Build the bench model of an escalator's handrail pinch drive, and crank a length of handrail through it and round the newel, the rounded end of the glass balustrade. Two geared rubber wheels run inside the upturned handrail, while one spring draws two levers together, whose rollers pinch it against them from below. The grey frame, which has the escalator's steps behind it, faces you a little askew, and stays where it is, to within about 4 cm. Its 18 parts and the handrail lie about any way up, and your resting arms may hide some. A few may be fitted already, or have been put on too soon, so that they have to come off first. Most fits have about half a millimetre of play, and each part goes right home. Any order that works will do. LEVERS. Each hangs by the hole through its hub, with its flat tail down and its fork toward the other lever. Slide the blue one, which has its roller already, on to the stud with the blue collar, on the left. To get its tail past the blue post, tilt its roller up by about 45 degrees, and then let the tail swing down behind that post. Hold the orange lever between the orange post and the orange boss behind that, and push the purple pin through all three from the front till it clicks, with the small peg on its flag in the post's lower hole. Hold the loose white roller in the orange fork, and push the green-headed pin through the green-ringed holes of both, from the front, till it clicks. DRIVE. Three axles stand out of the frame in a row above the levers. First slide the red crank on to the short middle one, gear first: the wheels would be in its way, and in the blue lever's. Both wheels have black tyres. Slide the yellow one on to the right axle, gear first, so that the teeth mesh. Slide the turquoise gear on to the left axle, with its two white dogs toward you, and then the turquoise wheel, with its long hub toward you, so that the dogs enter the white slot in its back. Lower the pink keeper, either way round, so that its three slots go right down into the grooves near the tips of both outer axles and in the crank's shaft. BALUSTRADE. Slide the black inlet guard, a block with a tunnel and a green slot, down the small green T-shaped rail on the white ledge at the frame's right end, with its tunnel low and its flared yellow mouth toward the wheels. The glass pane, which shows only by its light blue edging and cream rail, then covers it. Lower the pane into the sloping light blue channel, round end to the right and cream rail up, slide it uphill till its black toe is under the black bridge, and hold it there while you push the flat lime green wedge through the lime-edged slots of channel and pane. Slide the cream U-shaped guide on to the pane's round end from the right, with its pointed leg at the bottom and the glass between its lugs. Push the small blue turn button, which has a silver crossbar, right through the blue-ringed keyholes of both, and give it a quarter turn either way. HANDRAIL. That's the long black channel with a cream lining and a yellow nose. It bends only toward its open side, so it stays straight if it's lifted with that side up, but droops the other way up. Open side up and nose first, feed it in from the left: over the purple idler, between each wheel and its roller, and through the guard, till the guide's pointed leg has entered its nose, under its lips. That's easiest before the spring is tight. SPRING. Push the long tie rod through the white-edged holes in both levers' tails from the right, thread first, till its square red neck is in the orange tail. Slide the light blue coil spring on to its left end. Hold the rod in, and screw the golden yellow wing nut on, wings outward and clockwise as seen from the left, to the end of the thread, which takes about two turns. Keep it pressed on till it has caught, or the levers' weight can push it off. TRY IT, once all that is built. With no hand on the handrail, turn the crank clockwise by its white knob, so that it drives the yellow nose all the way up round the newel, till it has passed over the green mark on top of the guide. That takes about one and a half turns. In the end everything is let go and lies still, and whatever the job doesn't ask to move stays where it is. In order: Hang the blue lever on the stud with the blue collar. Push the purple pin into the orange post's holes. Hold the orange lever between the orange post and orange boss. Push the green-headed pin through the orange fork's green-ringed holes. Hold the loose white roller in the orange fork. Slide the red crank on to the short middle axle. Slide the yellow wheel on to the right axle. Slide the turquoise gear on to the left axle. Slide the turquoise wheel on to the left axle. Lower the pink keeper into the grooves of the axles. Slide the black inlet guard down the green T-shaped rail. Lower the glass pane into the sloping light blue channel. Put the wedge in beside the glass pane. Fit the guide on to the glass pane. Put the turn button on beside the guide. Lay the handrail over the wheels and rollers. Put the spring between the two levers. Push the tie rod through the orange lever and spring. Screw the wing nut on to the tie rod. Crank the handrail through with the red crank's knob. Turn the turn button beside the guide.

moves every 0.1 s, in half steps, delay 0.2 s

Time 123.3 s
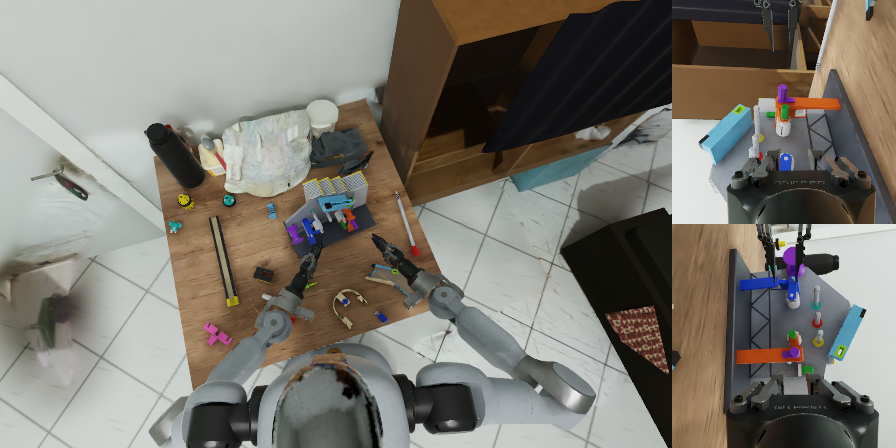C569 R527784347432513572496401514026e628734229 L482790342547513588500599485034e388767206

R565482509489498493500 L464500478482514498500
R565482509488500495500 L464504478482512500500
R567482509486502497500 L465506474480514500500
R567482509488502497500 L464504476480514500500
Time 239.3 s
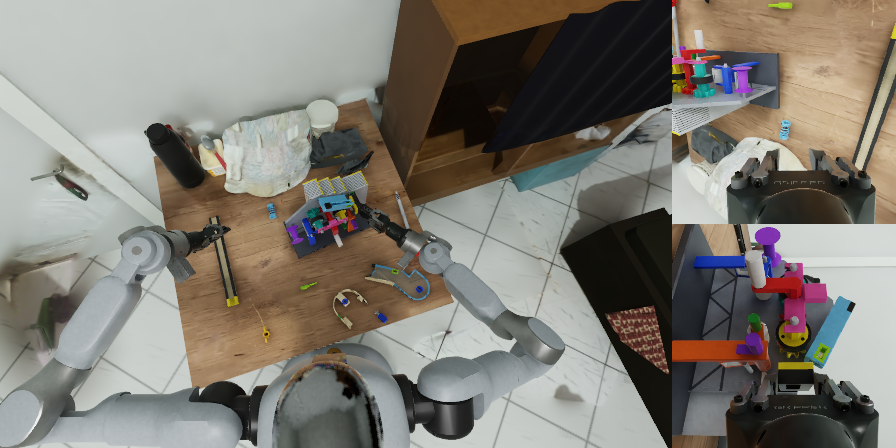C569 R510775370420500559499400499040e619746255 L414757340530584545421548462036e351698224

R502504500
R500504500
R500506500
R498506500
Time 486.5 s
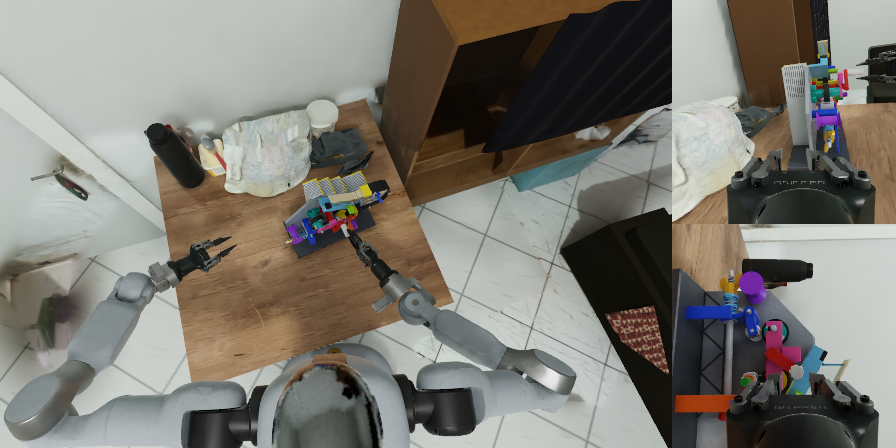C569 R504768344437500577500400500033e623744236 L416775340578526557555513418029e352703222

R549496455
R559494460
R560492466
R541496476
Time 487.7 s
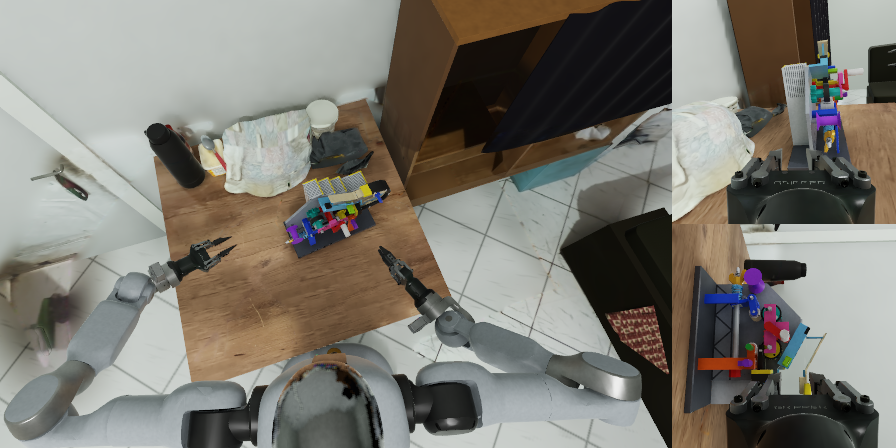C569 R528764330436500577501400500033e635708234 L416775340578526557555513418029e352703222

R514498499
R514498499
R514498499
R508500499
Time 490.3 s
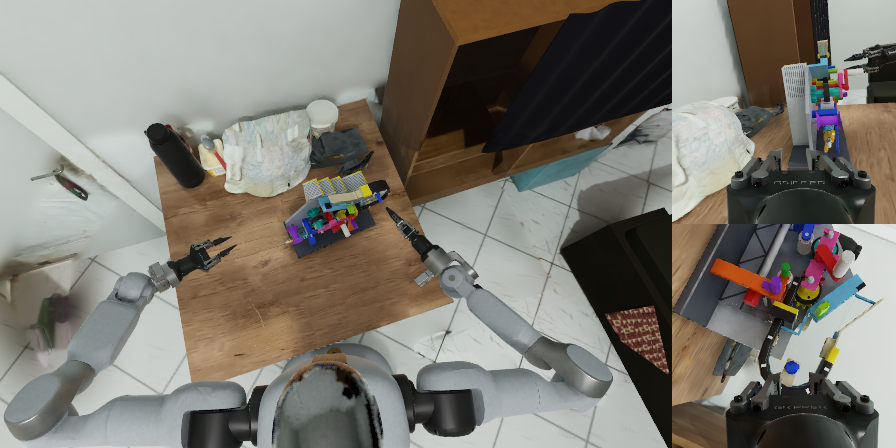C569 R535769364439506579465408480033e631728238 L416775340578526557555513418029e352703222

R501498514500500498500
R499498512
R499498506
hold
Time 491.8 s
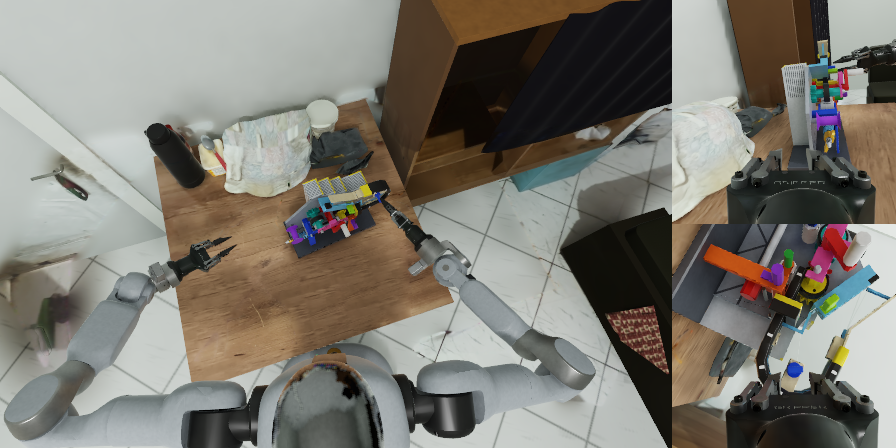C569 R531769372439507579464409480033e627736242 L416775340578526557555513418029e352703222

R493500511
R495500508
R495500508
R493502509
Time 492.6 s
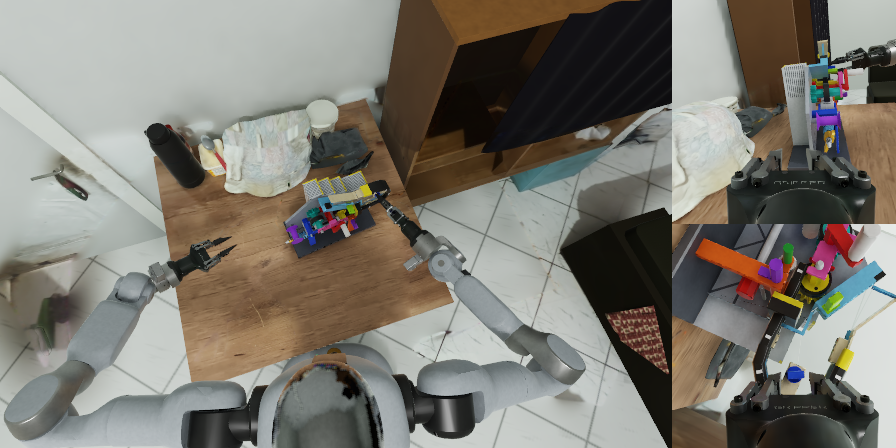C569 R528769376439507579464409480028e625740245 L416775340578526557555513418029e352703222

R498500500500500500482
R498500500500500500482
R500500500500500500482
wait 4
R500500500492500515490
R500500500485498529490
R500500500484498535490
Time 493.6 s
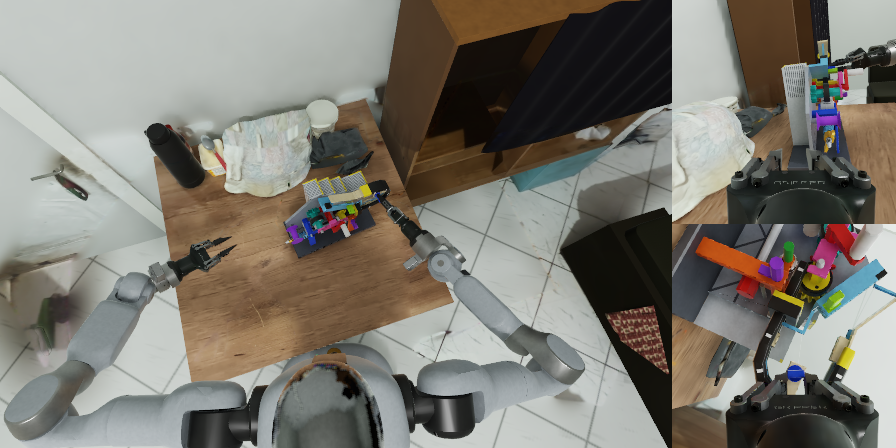C569 R528769376439507579466408482019e624741245 L416775340578526557555513418029e352703222

R500500500486500535490
R500502500484500533490
R500502500484498533490
R500500500492498519490
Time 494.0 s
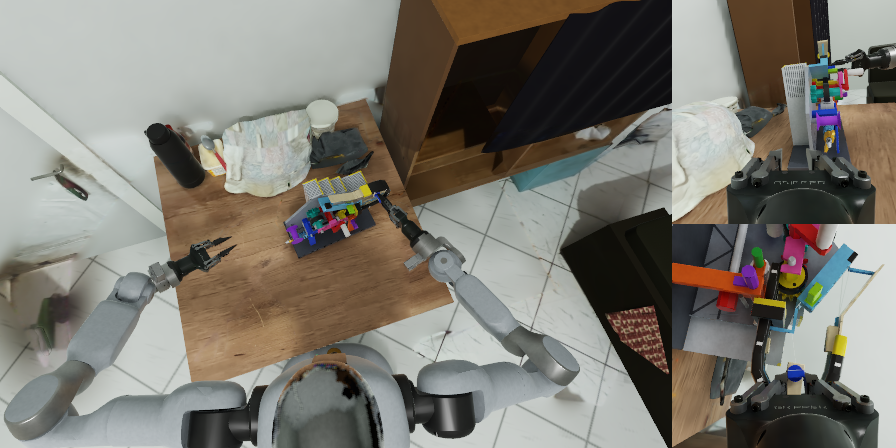C569 R529769376438501578489401492019e623743244 L416775340578526557555513418029e352703222

R502502500497500506490
R500500500
hold
R500500500500500500515
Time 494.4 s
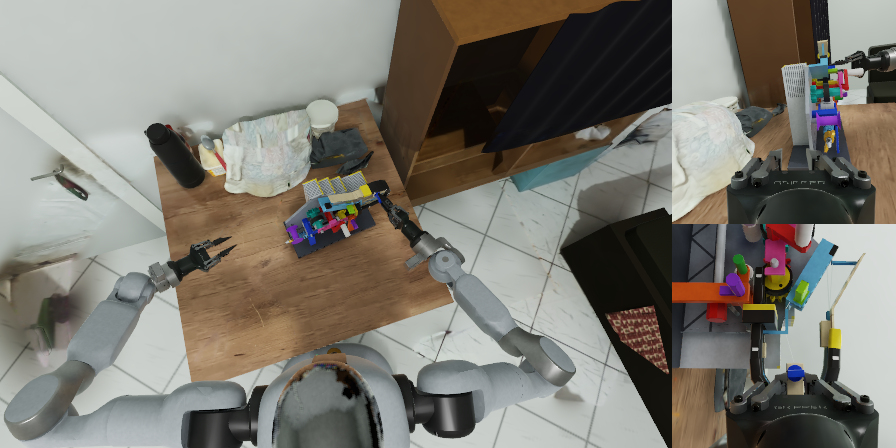C569 R529769376437498578500400498019e622745244 L416775340578526557555513418029e352703222

R500500498500500500515
R500500500500500500513
R502500500500500500505
hold
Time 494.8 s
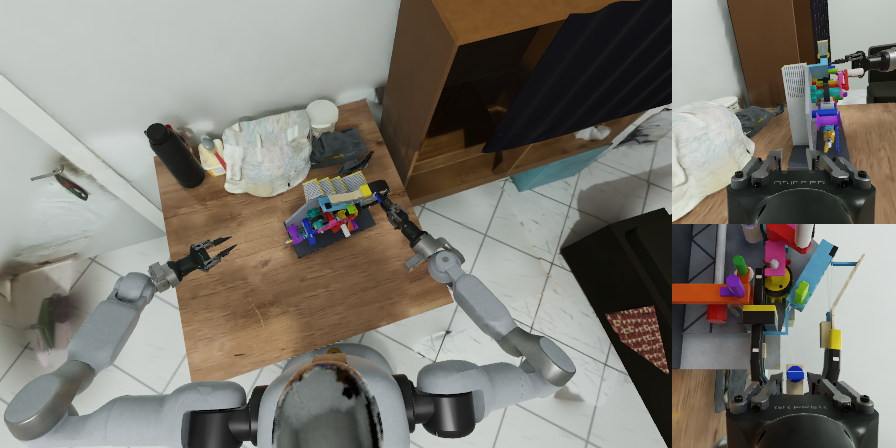C569 R528769376437498578500400498030e622745244 L416775340578526557555513418029e352703222

hold
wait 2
R509500493
R516500484
R530502461
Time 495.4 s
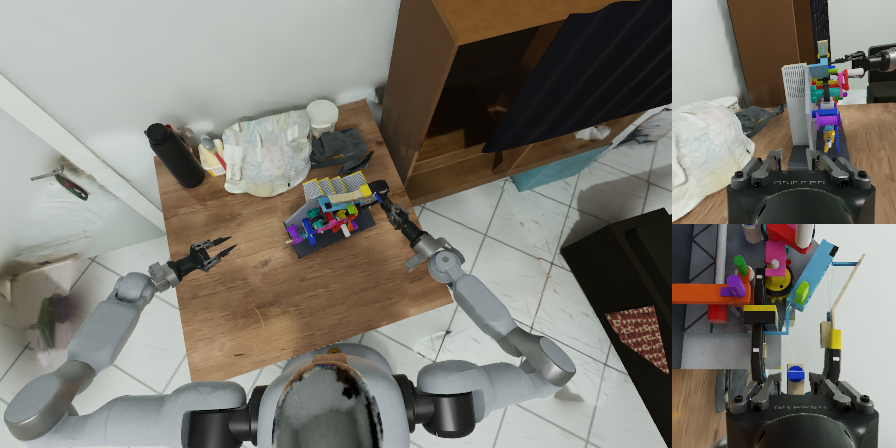C569 R529769376437498578500400498033e623744242 L416775340578526557555513418029e352703222

R538502448
R533506453
R526504461
R524502466
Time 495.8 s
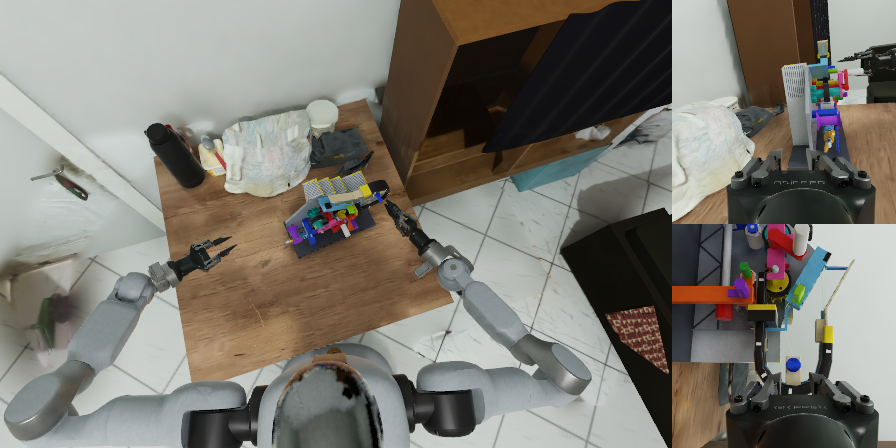C569 R535769369437498578500400497033e626738239 L416775340578526557555513418029e352703222

R521502470
R517502476
R512502481
R510502485
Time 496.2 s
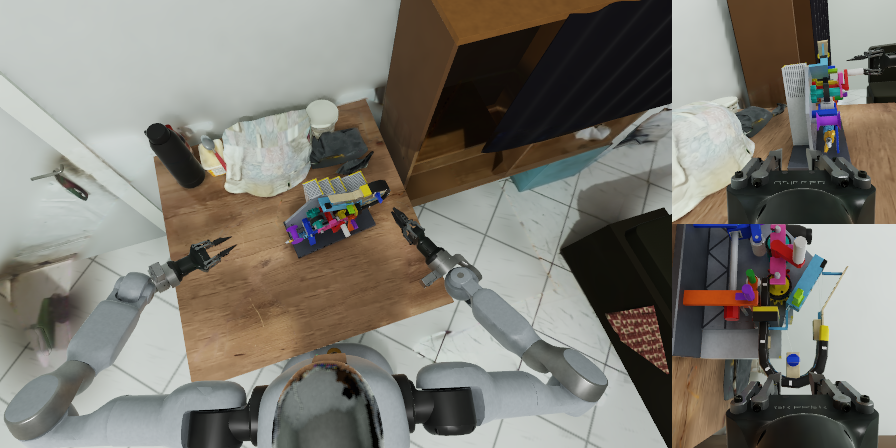C569 R540770362437498578500400498033e630730235 L416775340578526557555513418029e352703222

R507500487
R507500489
R507500489
R507502489
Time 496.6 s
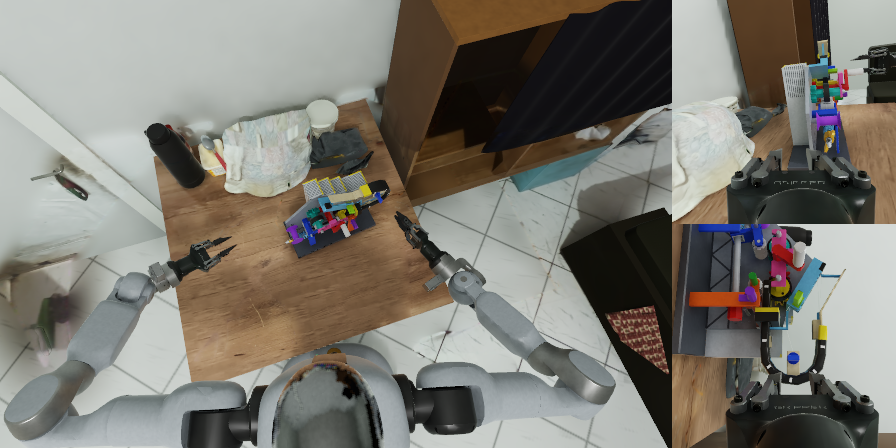C569 R542770359437498578500400498033e631726234 L416775340578526557555513418029e352703222

R507502489
R503500494
hold
hold
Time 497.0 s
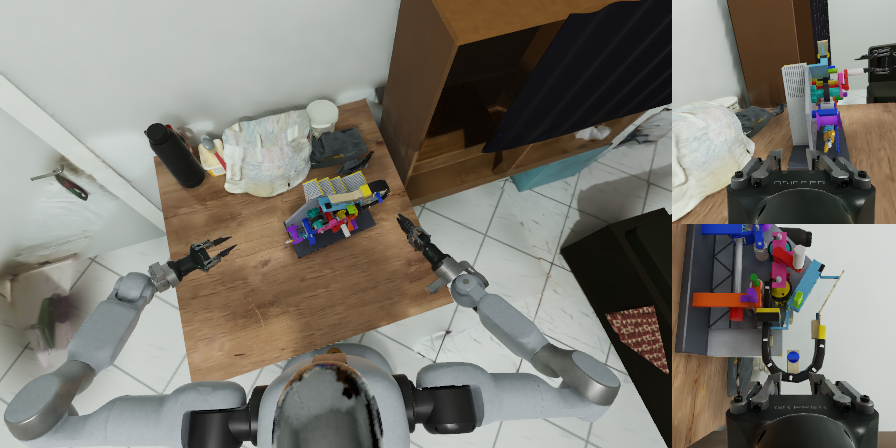C569 R544770358437498578500400498033e632724234 L416775340578526557555513418029e352703222

hold
hold
hold
hold
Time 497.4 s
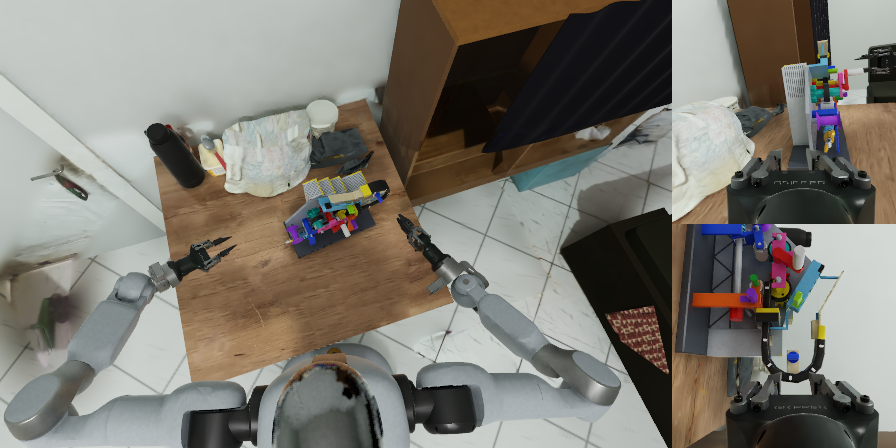C569 R543770358437498578500400498033e632724234 L416775340578526557555513418029e352703222

hold
hold
hold
hold
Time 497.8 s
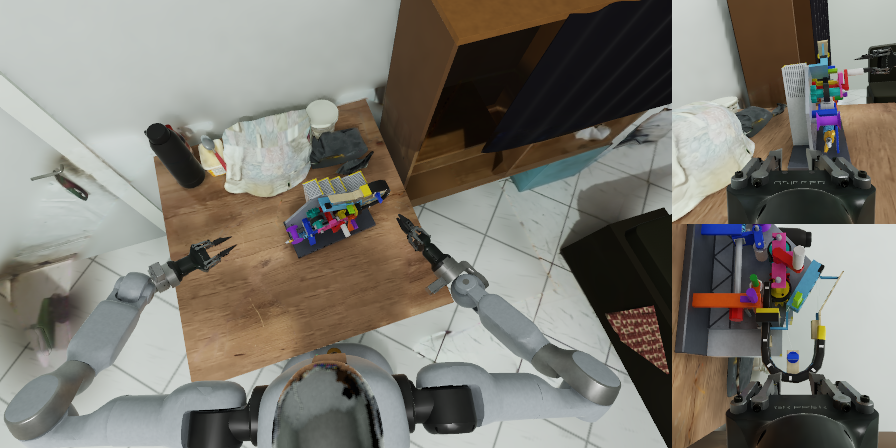C569 R543770358437498578500400498033e632724234 L416775340578526557555513418029e352703222

hold
hold
hold
hold
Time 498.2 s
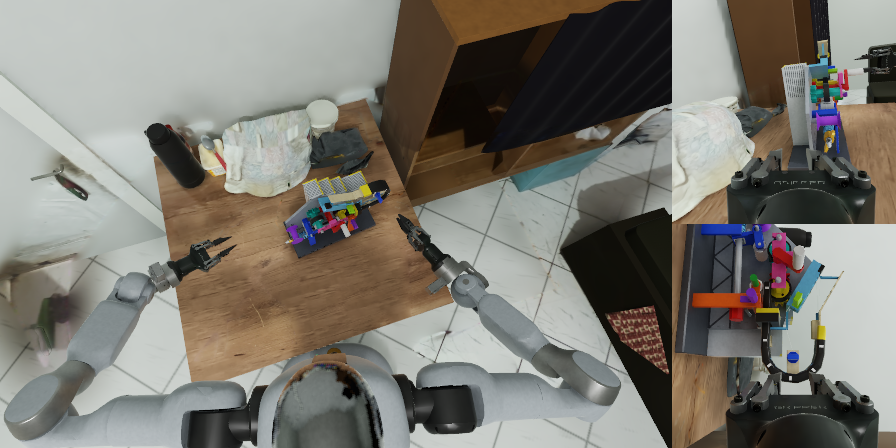C569 R543770358437498578500400498033e632724234 L416775340578526557555513418029e352703222

done
